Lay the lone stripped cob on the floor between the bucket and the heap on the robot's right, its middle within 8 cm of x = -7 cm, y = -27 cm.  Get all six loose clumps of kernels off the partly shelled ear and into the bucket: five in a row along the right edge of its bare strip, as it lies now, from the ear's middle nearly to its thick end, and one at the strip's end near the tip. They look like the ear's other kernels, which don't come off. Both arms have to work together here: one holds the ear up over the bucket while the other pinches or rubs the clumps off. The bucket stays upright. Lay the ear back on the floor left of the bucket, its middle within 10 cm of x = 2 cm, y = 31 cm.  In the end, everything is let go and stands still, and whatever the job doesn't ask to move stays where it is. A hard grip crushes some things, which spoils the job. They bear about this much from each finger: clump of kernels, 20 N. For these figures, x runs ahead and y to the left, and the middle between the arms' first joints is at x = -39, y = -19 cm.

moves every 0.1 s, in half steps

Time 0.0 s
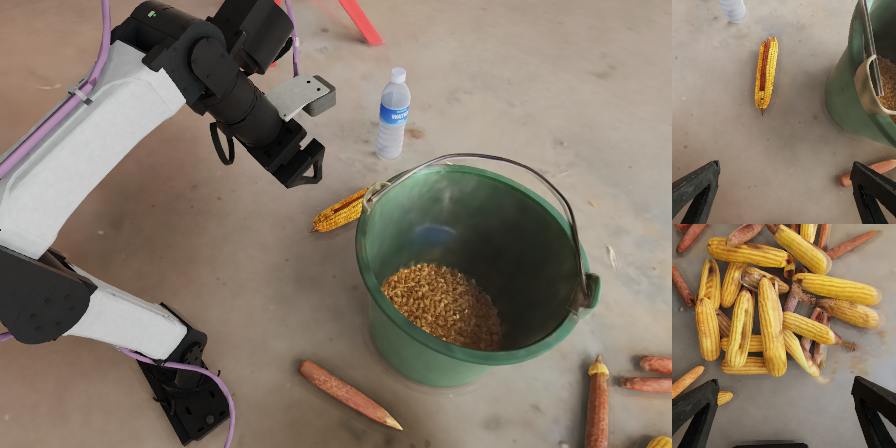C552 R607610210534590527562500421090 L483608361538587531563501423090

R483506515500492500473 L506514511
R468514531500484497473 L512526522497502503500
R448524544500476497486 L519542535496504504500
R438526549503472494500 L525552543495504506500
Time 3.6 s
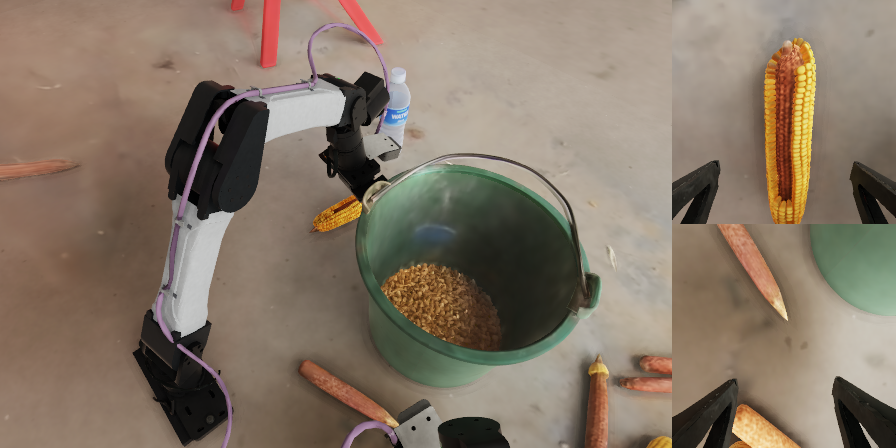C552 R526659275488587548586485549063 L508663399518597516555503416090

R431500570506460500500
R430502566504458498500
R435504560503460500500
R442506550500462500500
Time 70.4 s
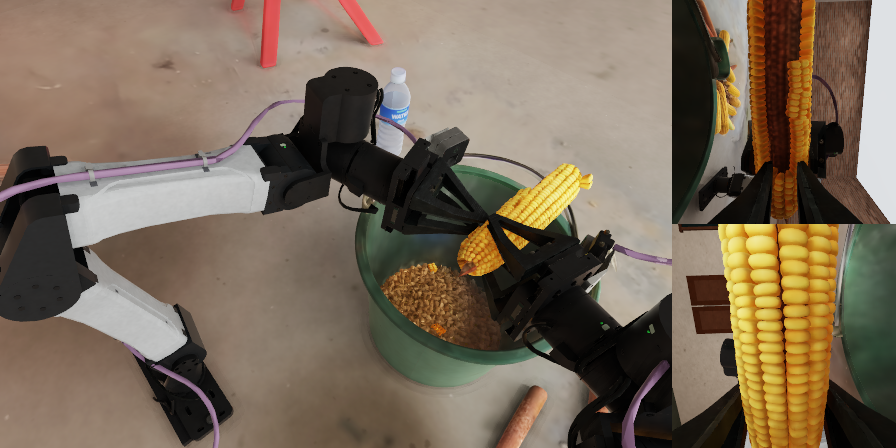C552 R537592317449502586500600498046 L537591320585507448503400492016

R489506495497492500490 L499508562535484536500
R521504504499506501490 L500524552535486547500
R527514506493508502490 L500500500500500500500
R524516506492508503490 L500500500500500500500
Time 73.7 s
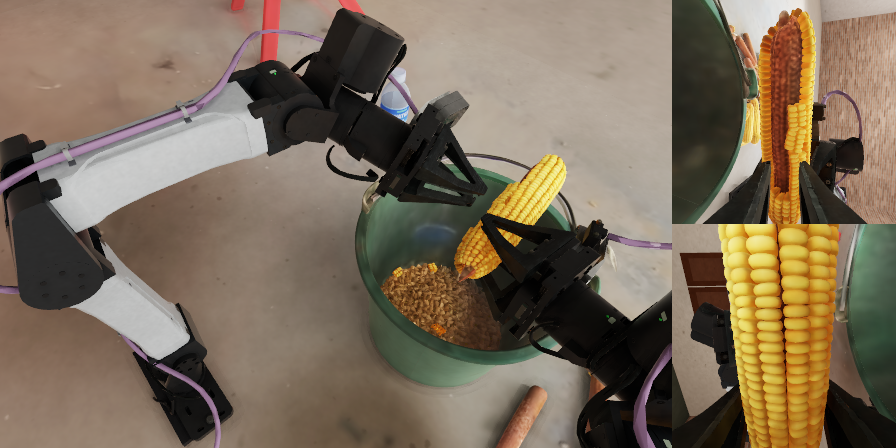C552 R537591316441501581501600499045 L537589327586530459523405478019

R500500497496488496490 L497514509509482517500
R500496497496486496490 L502514507510480518500
R498496496496486496490 L503514503512480519500
R497500494496486496490 L504514498509482517500
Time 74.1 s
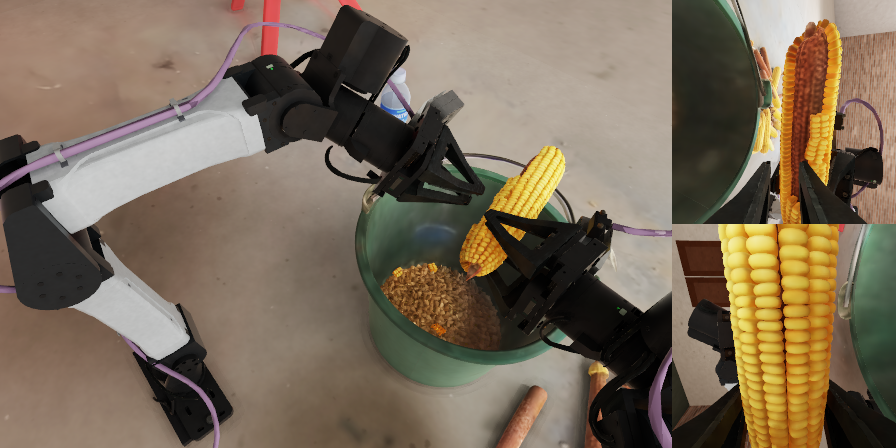C552 R537589316437502577503600501045 L537591328587538469532408476019

R497504494494488497490 L504514498508484515500
R497508497493492499490 L503512500505488513500
R497510497493496499490 L500506500503492508500
R499510499494498500490 L500500500500494506500
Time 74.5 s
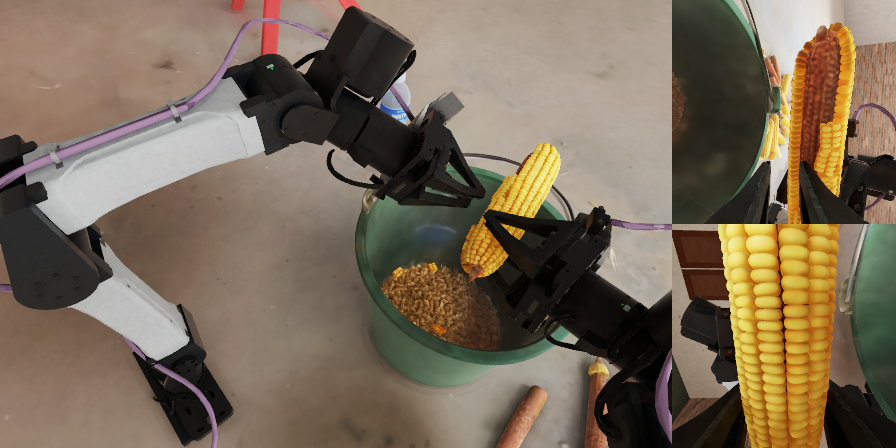C552 R537589316434502575504600500045 L537592329587543475537411475019

R499508499
R499506499 L501500496
R500508500 L501500496
R500504500 L501502496
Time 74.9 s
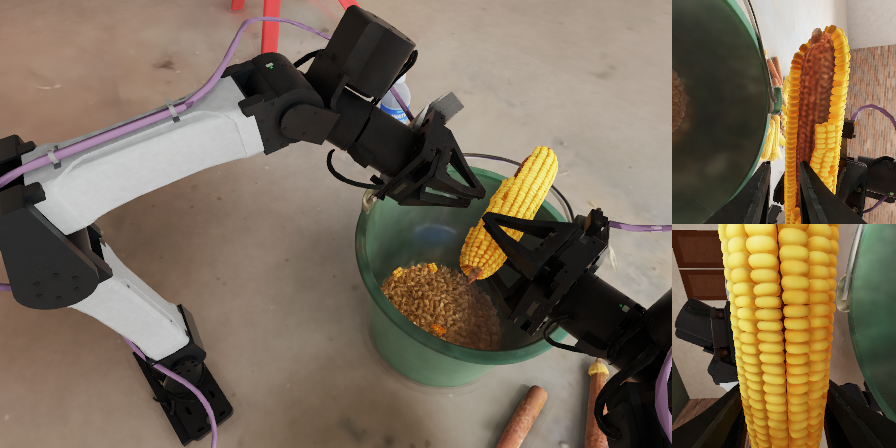C552 R537590316433503575504600499045 L537592329586544476539411475019

hold
hold
hold
hold
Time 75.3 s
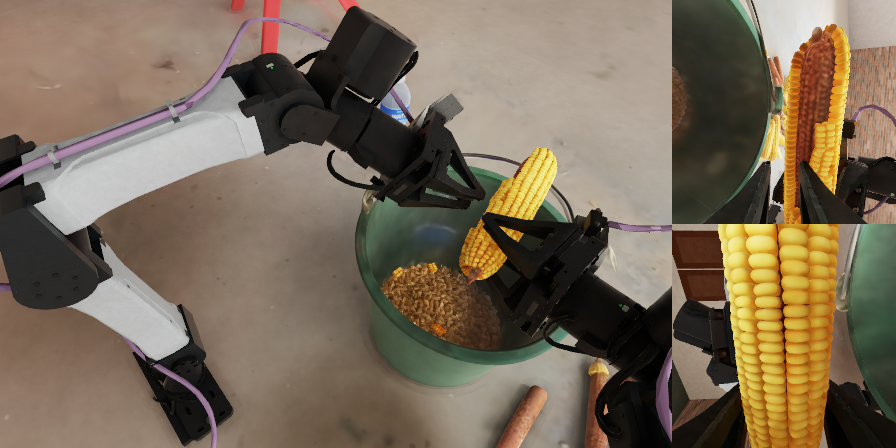C552 R537590316433504575504600498045 L537592328586545476539411476019

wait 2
L503494500500502497500
L504486498
L510476495500504494500
L515472492500506492500
L517486491498506493500
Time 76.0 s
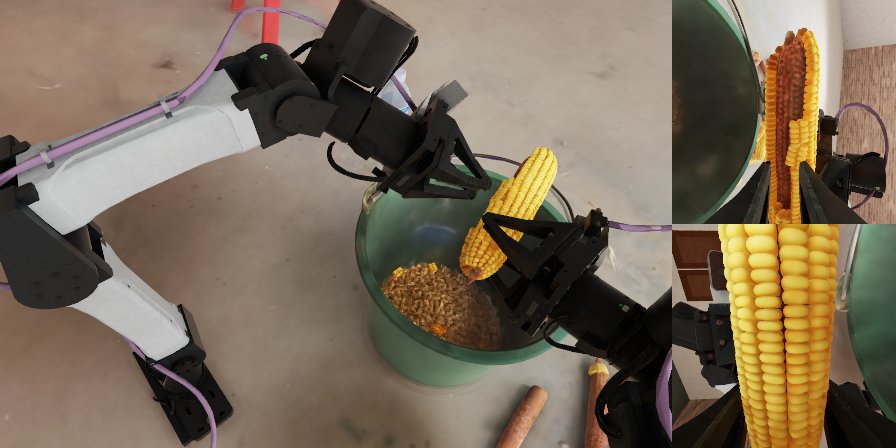C552 R537590316433504575504600498045 L538587328588542476535410474019

L518498492497506494500
L515502495497506497500
L513504498497506497500
L510506498
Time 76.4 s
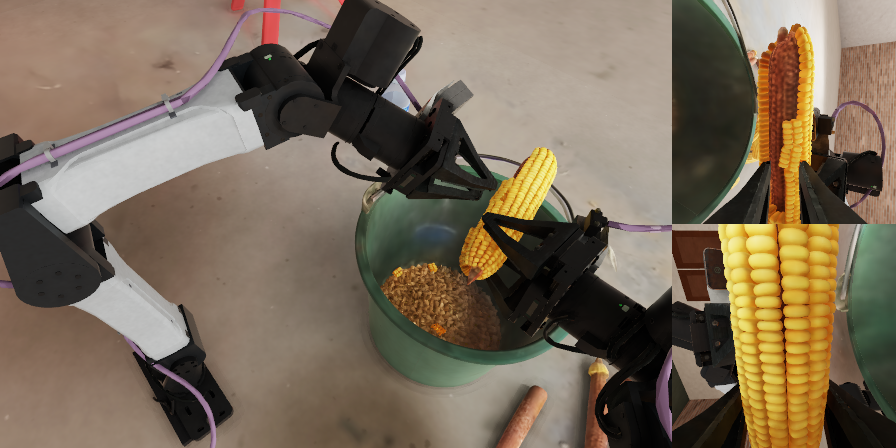C552 R537590316433504575504600498045 L539587327588541475534410474019

L510504498
L508504500
L508504500
L508504500
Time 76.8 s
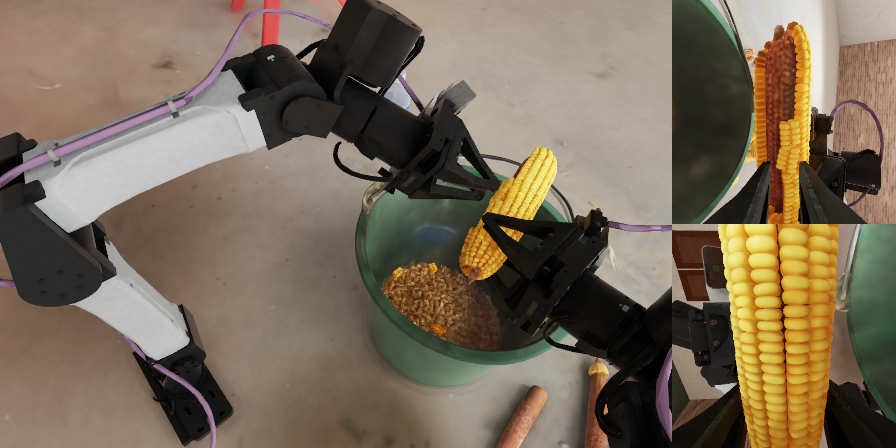C552 R537590316433504575504600498045 L539587327588540473533409474019

L504504501
L501504501
hold
L499504501
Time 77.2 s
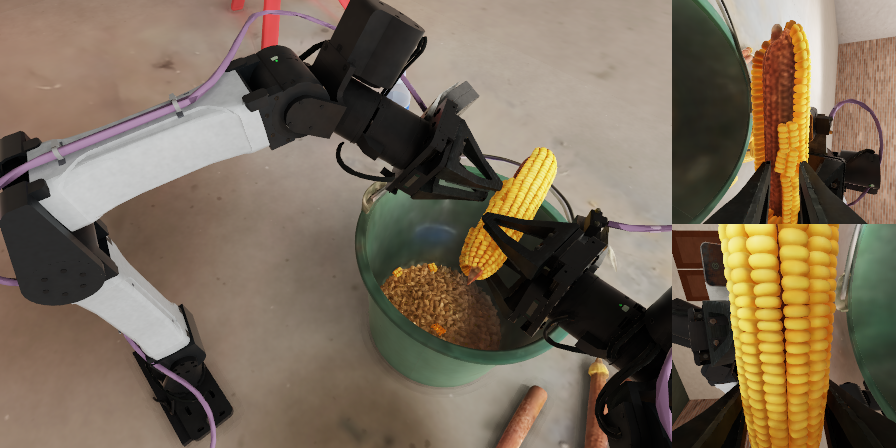C552 R537590316433504575504600498045 L540587327588539472532409474019

L499504501
L499506501
L499506501
L500504500
L500504500
L500504500
L499504501
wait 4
L504502496
L510502493
L510502495
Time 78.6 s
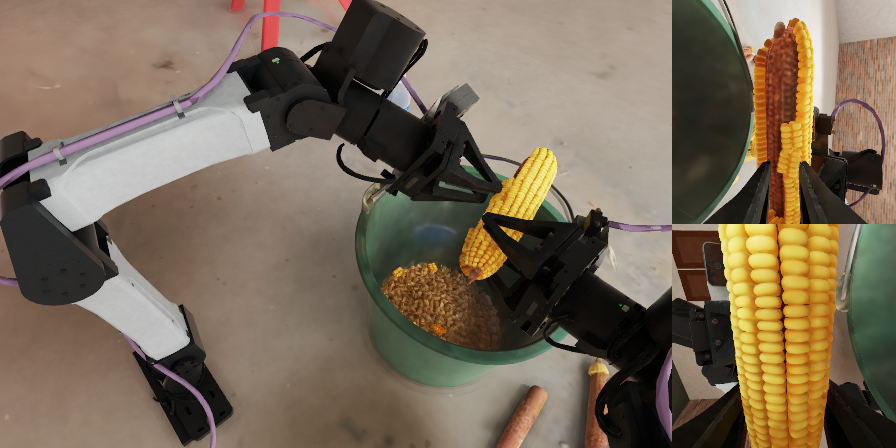C552 R537590316433504575504600498045 L540588326588539472533409474019

L515500492
L517500494
L515500495
L511498500
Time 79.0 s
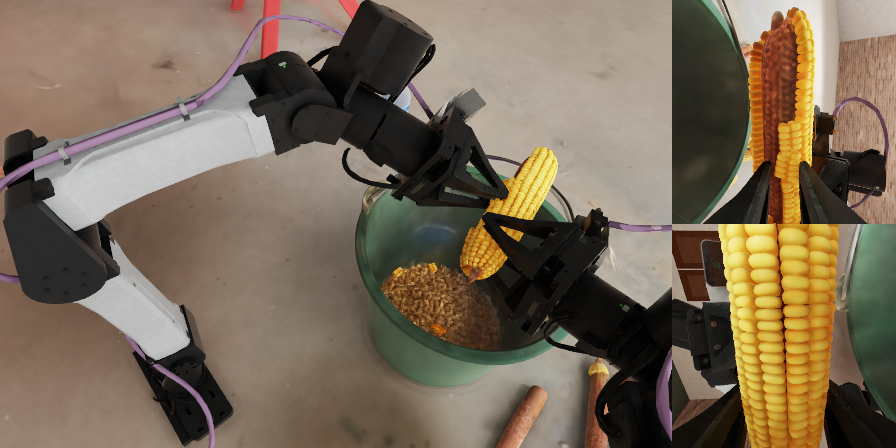C552 R537590316434504575504600498045 L541588325587540472533409474019

L508496500
L507496501
L507496501
L507496501
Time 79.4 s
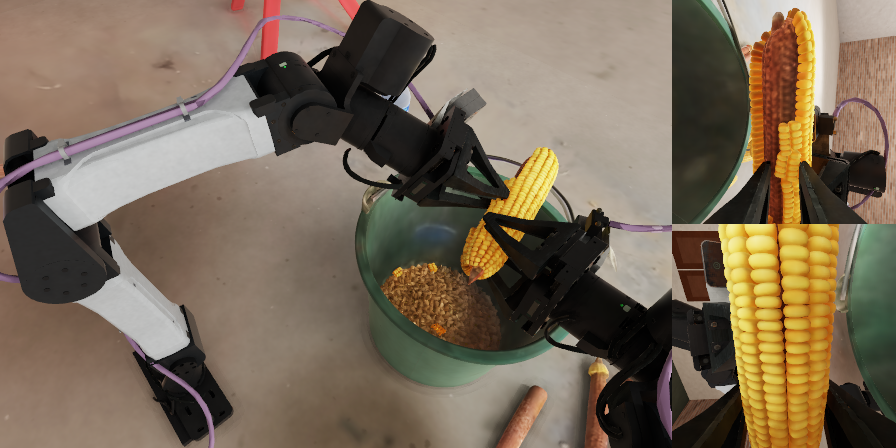C552 R537590316434504575504600498045 L542588325587540472533409475019

L507496501
L504496501
L503496500
L500494500
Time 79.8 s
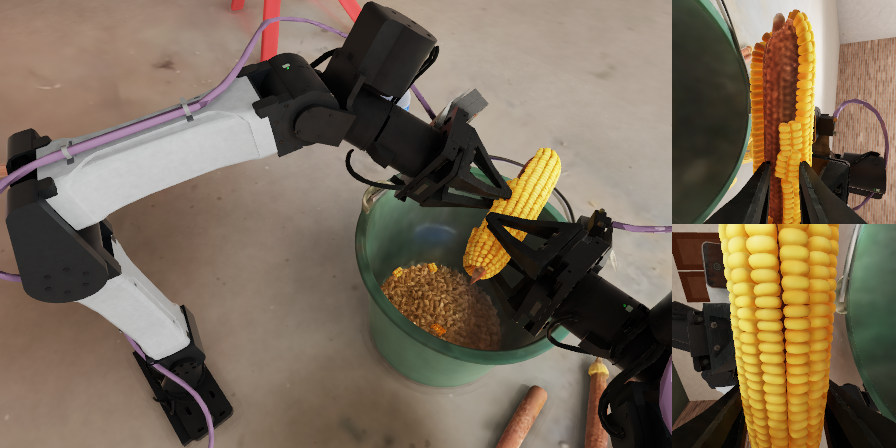C552 R538590316434504575504600498045 L542588325588540473533409475019

L500494500
L500494500
L499496499
hold
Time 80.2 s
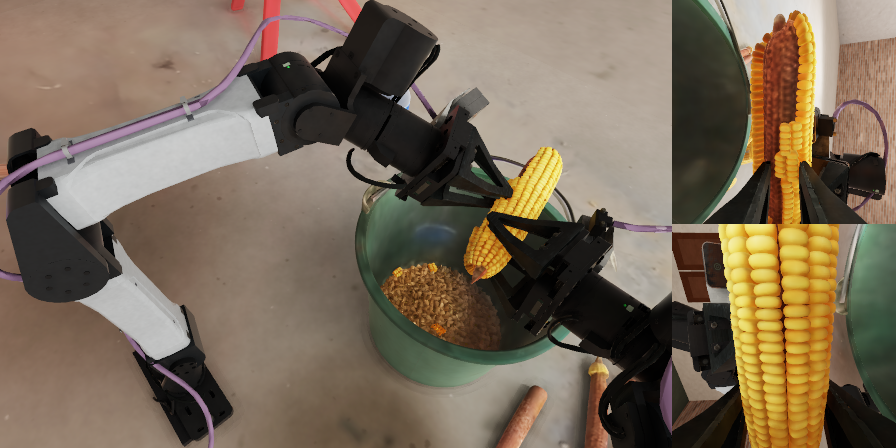C552 R538590316434504575504600498045 L543588325588540473533409475019

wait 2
L499498499500500500493
L499498499500500500493
L499498499500500500495
hold
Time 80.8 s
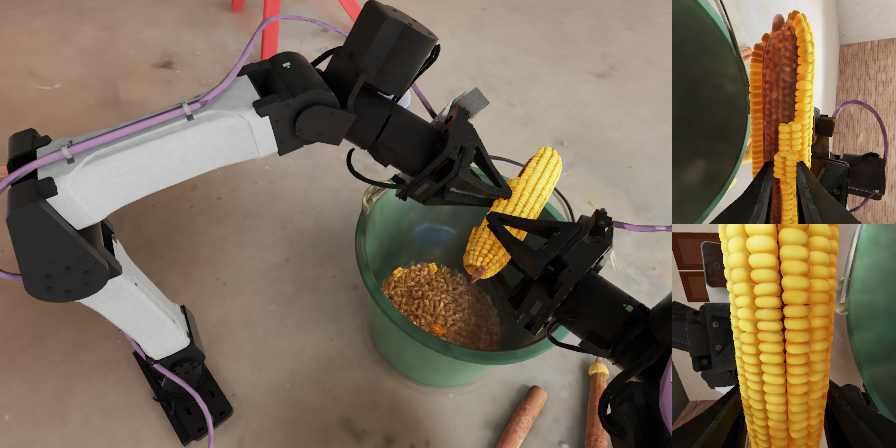C552 R538590316434504575504600498045 L543588325588540473533409475015

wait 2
L502498504
L505498510
L512498519
L519500529
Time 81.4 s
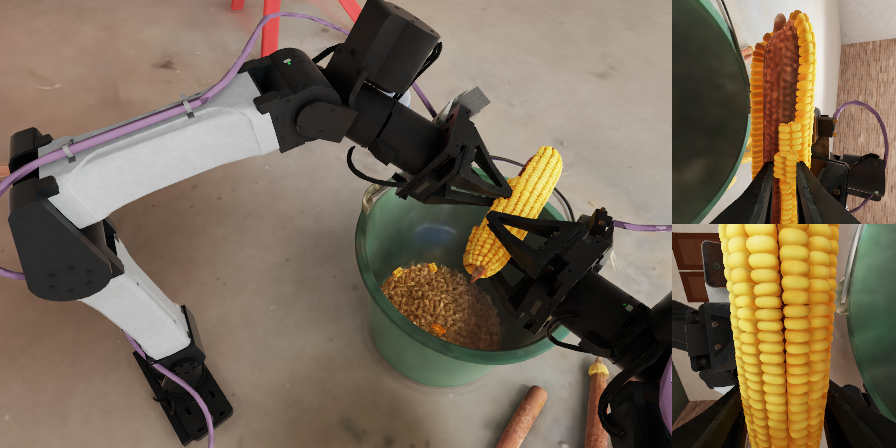C552 R538590316435504576504600499045 L543588325587541472534409475015

L524500533
R496502496 L525498540
R490502493499494499490 L526498549504498496500
R491502495 L524498545504500496500
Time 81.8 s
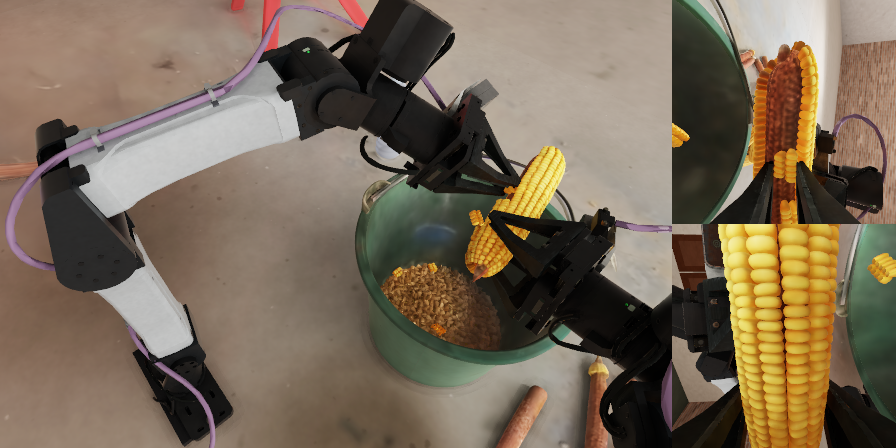C552 R538590316435504576504600499045 L546588330587541473536409477015

R494502497 L524496539504502496500
R497502497 L521494536505502494500
R499504499 L512494536503502494500
R499504499 L502494535503504494500
